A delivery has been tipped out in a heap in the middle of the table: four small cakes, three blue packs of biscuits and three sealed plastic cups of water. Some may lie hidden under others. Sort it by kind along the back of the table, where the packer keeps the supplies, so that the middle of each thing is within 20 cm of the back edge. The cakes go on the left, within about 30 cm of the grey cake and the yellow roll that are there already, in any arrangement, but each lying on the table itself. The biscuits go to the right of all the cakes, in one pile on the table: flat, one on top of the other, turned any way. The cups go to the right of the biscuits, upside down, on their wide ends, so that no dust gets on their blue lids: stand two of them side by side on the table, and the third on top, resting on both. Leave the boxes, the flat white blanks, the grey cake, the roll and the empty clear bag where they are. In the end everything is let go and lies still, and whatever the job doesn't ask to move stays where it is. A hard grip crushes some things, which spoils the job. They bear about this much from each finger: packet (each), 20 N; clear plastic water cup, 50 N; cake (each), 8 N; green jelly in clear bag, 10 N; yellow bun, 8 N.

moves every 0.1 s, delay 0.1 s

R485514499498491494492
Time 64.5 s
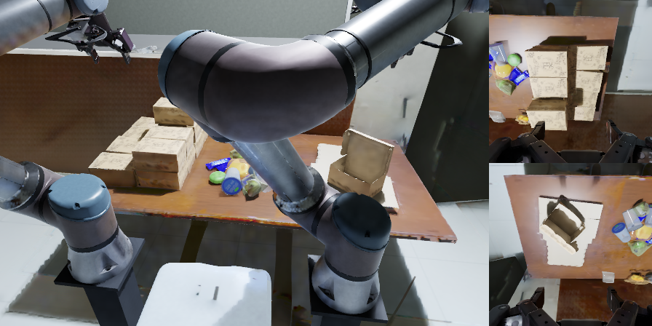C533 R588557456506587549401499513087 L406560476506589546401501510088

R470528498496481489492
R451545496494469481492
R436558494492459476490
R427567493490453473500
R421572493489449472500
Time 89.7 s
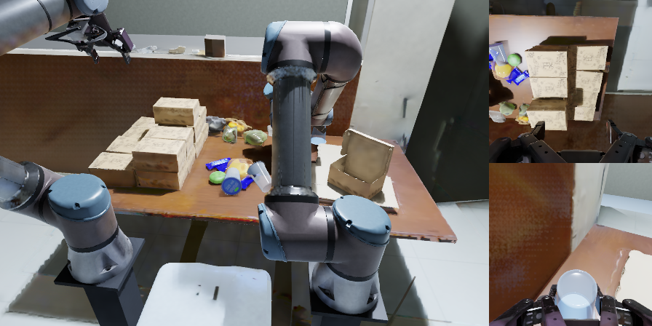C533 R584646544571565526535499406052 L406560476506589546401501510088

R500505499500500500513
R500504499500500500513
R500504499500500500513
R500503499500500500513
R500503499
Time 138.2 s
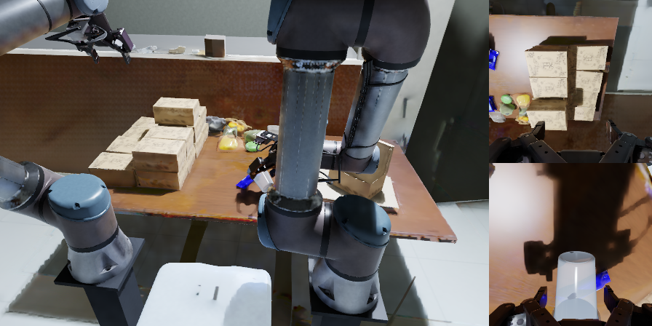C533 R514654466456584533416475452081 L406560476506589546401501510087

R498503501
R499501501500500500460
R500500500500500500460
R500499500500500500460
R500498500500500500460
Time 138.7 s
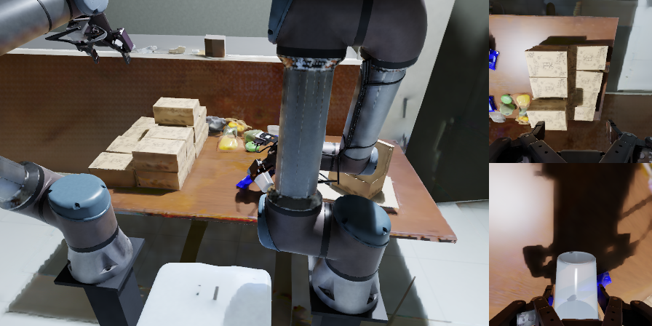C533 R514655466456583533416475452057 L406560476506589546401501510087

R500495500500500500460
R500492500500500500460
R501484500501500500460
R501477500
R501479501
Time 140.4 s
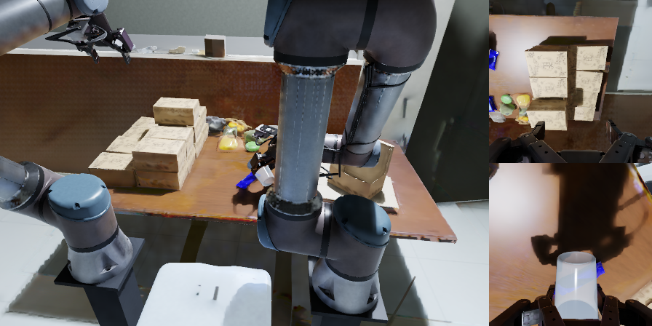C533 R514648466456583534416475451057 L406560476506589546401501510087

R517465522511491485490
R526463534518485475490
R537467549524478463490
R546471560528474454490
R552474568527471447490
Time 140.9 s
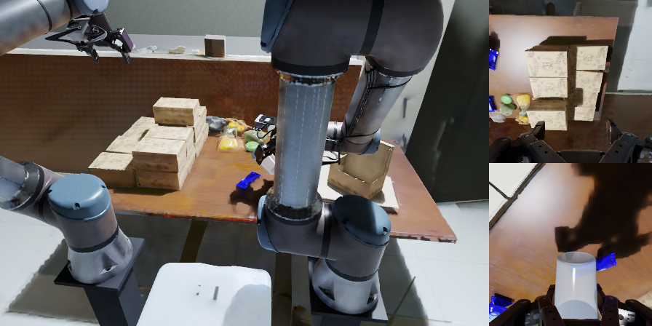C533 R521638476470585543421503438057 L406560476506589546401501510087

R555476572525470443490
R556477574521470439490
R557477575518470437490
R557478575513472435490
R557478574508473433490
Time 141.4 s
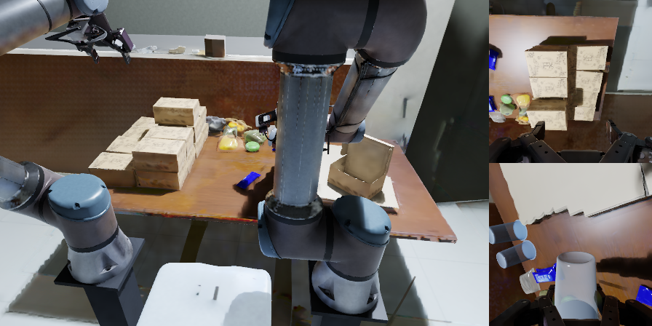C533 R538632498506580560464558427057 L406560476506589546401501510087

R557478574503476432490
R557478573499478431490
R557478573494481431490
R556478572490483430490
R556479572486487430490
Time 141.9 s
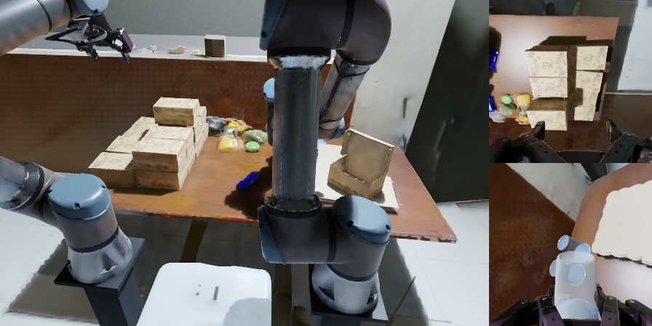C533 R556625521542560568529562427057 L406560476506589546401501510087

R556481572482490430490
R552488566481494435490
R548496561480497440490
R536509545483500455490
R525520530487501468490
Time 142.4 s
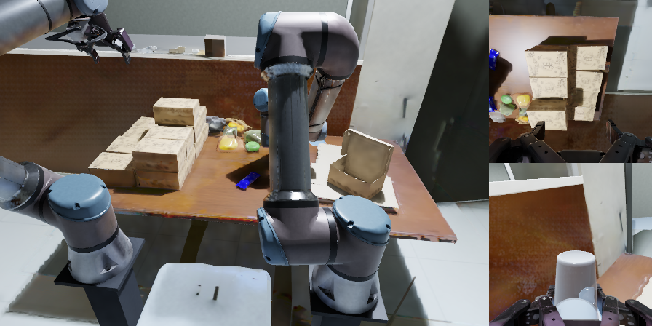C533 R572620542569533565564514425057 L406560476506589546401501510087

R514525517492501481490
R508525508496501490490
R504521504498501495490
R502517502
R501512501
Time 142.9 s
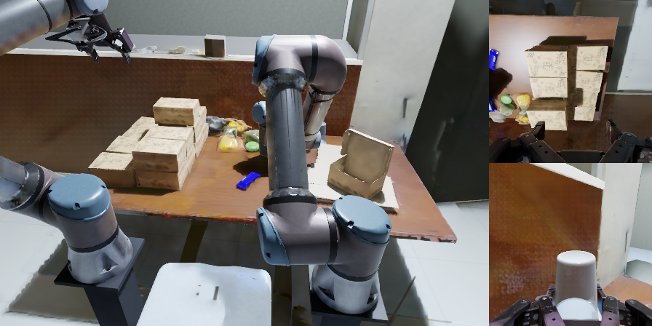C533 R575627546574525562564499424057 L406560476506589546401501510087

R500508500
R500506500500500500514
R500504500500500500513
R500503500500500500513
R500502500500500500513
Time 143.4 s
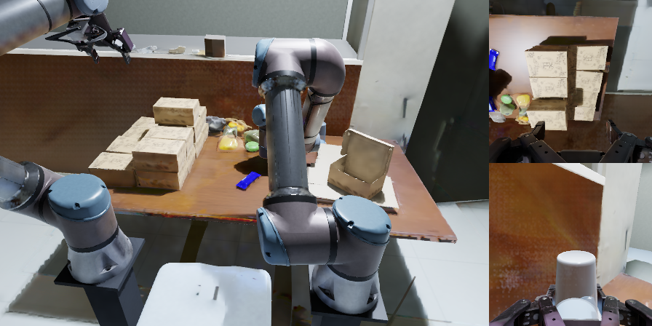C533 R575628546574525562564499423057 L406560476506589546401501510087

R500502500500500500512
hold
hold
hold
hold
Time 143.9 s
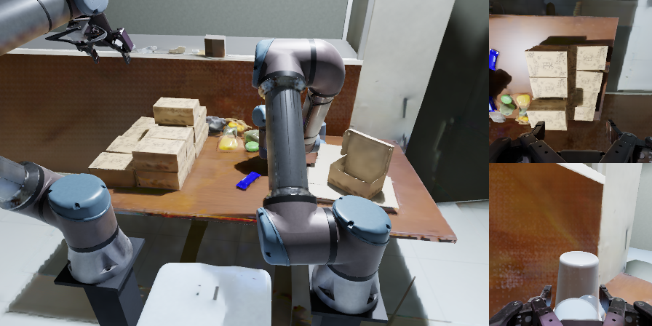C533 R575629546574525562564499423070 L406560476506589546401501510087

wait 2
R488486489499500501500
R476473479498500501500
R458474460490499508483
R443478444482498515483
R432493429475497522483
R425505418470497527490
R422515410467496529494
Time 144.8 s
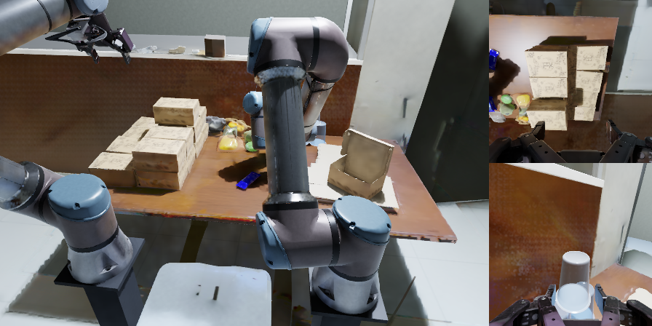C533 R560623533568544558566495425053 L406560476506589546401501510087

R420520405465496531500
R419522403465495532500
R418523402465495532500
R418523402466494533500
R417522402466493533500
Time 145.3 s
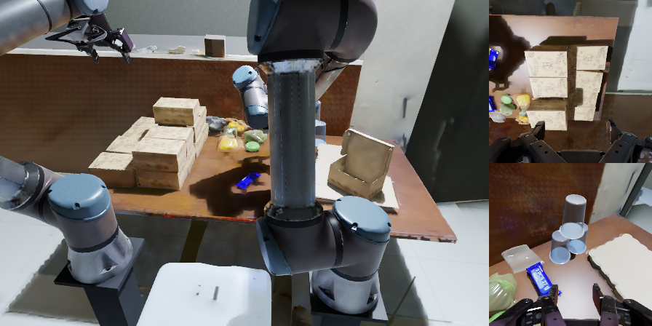C533 R536630506545581538573492432053 L406560476506589546401501510087

R417521402467493534500
R416521403467492535500
R425525414471493532500
R434529425475494528500
R454523447483495520500
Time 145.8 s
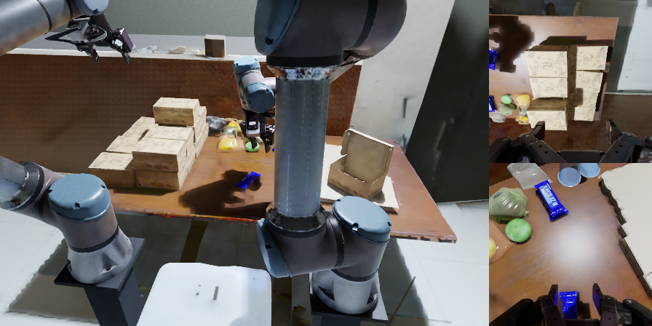C533 R512637478511599509580497440053 L406560476506589546401501510087

R471516466489497513500
R484509481494498507500
R492504490497499504500
R497502495
R499501497
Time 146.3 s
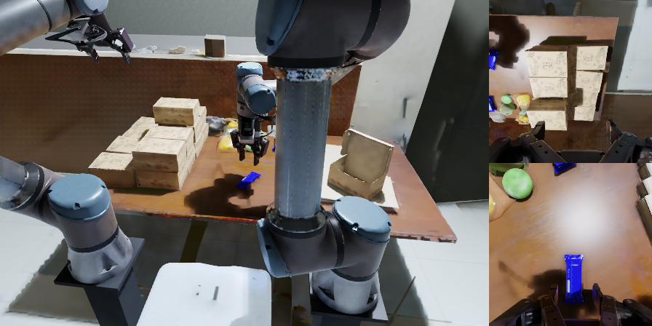C533 R505642470500600500582500442053 L406560476506589546401501510087

hold
hold
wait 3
R500514501
R500530501
R500541501
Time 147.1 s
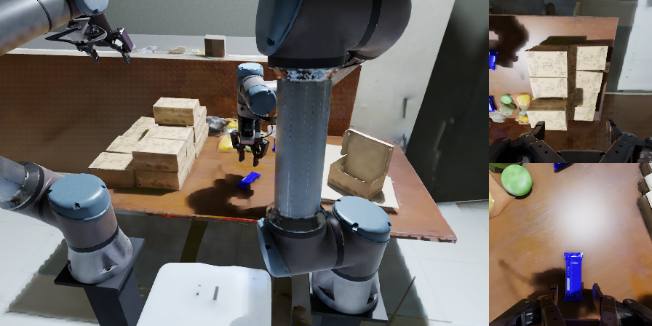C533 R505643469499600500582500442053 L406560476506589546401501510087

R500548500500499499500
R500544500
R500539500
R500531499
R499524499
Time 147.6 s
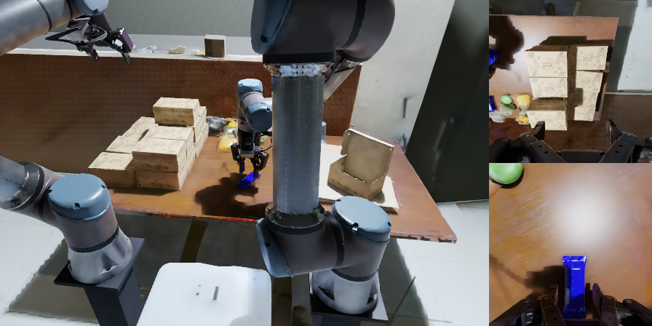C533 R505656470500600500582500443053 L406560476506589546401501510087

R499517499500500500478
R499511500500500500478
R499507500500500500478
R499505500
R499504500500500500489
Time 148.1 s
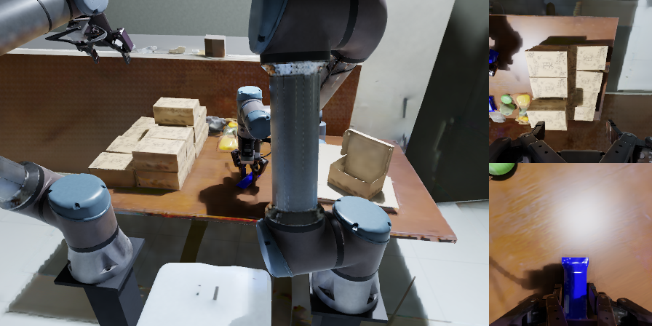C533 R505659470500600500582500443031 L406560476506589546401501510087

R499503499
R500499499
R500494499
R500485499
R500476500
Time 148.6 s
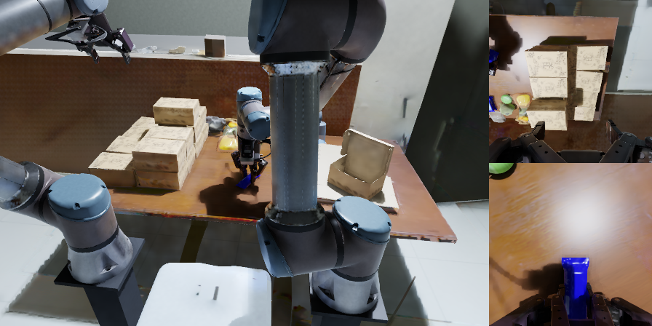C533 R505660469500600500582500443031 L406560476506589546401501510087

R500478501
R500482502
R500488501
R500493501
R500495501
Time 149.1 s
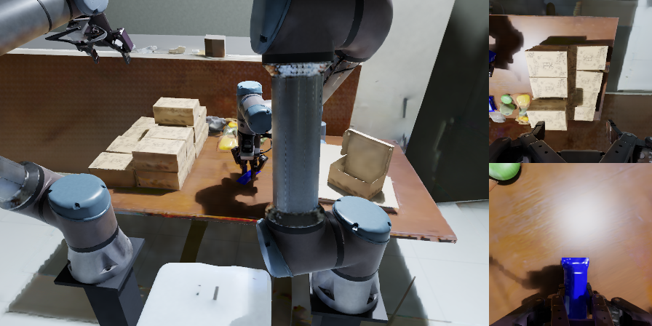C533 R505655469500600500582500443031 L406560476506589546401501510087

R500496502
R500497502
R500498501
hold
hold
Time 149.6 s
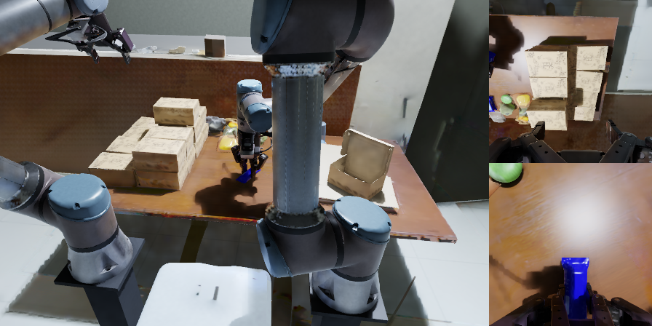C533 R505654469500600500582500443031 L406560476506589546401501510087

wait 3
R504485508500498500500
R508469516500497500500
R521465541500492500500
R532466562500487500500
R542474580500483500500
R548482592499481500500
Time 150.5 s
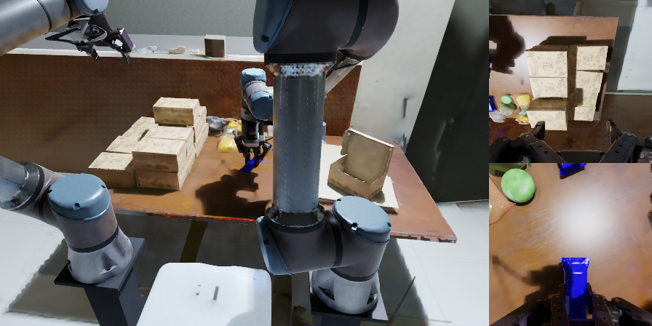C533 R511645480500600500586500449031 L406560476506589546401501510087

R552487598499479500500
R554490601499479500500
R555492602500479500500
R555493602500479500500
R552499596500480500500
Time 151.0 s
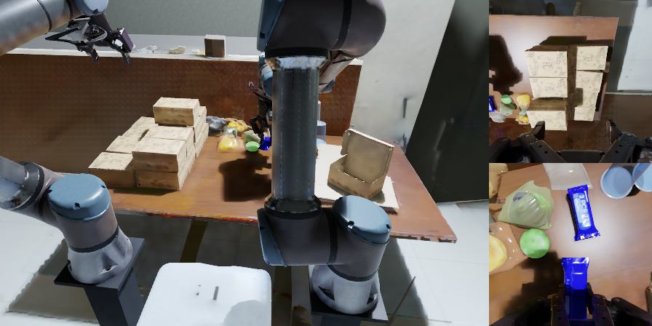C533 R526641511500600500595500469031 L406560476506589546401501510087

R549504590500481500500
R537516569500485500500
R527525549499489500500
R516528530499493500500
R509528516499496500500
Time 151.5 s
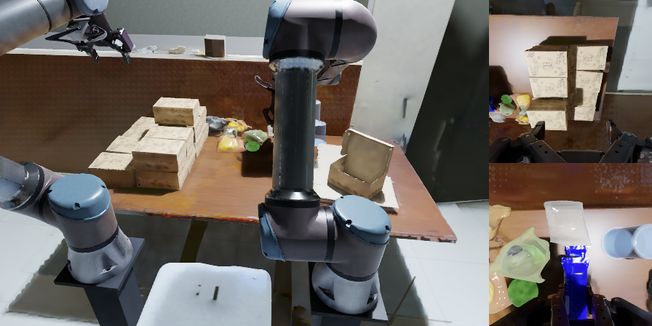C533 R537645533500600500599500485031 L406560476506589546401501510087

R504523508
R502519504
R501513502
R501510501
R500507500500500500513
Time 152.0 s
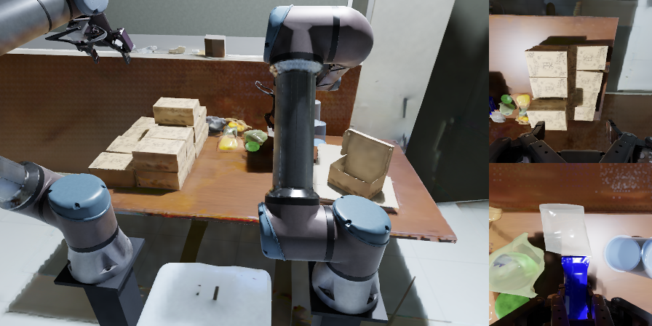C533 R538650535500600500599500487031 L406560476506589546401501510087

R500506499500500500513
R500504499500500500513
R500504499500500500513
R500503499
R500503499
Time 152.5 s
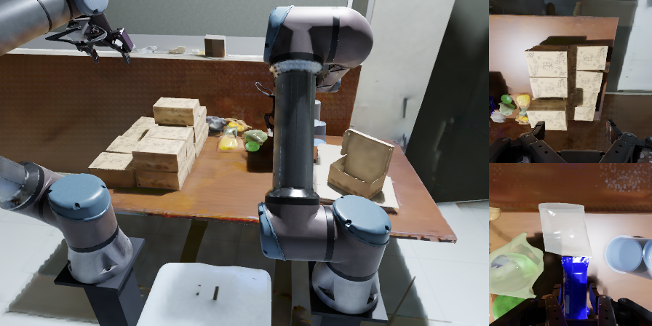C533 R539651535500600500599500487044 L406560476506589546401501510087

R500502499
hold
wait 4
R500483500
R500467500
R500443501
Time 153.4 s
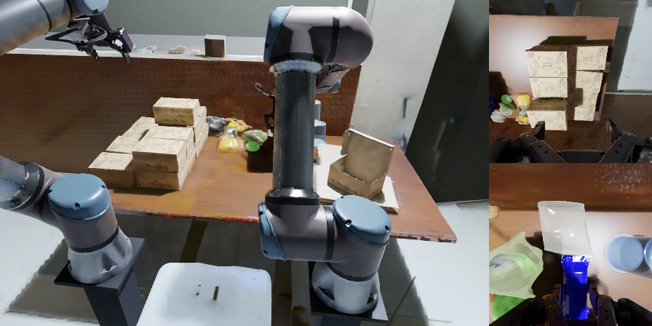C533 R539651534500600499599500487044 L406560476506589546401501510087

R500422502
R500412501
R500407501
R500428500
R500450500
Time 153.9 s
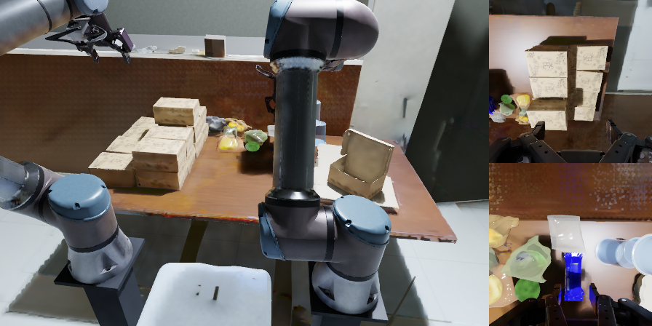C533 R539628535500600499599500487044 L406560476506589546401501510087

R500470500
R500483500
R500490500
R500494500
R500498500
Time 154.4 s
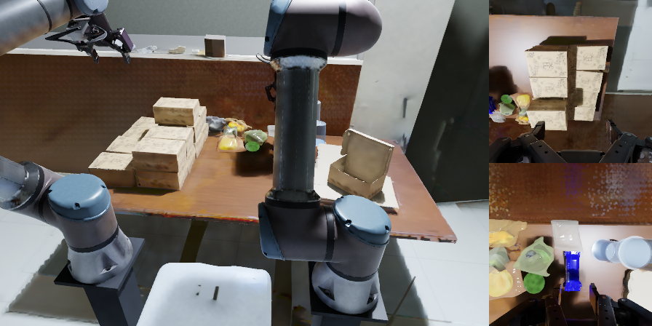C533 R539620535500600500599500487044 L406560476506589546401501510087

hold
hold
R500503501
R500503500
R500503500
R500503500
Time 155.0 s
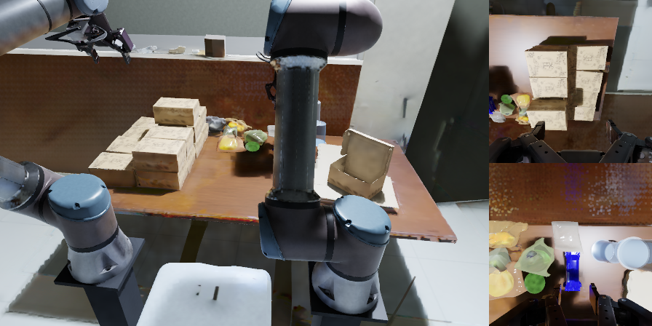C533 R539620535500600500599500487044 L406560476506589546401501510087

R500502500
hold
hold
hold
hold
hold
